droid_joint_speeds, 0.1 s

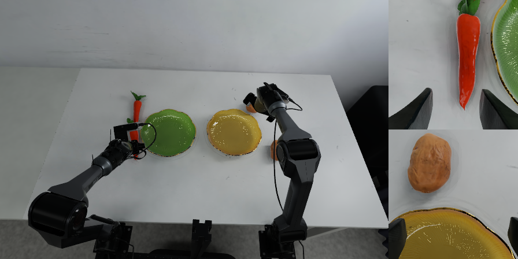R joints 8 118 -98 -13 55 55, 491 -274 118, 35 -14 -93, -63 -76 -12, 96. L joints -13 79 -38 28 27 -50, 308 272 98, 50 12 -86, 23 -97 -1, 43. Camera -117 16 935, 53 -1 -85, 1 -100 2

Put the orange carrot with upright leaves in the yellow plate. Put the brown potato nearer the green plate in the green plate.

[0.02, 0.34, -0.48, -0.08, 0.17, 0.17, 0.05, 0.02, 0.19, -0.14, -0.03, -0.01, 0.05, 0.57]
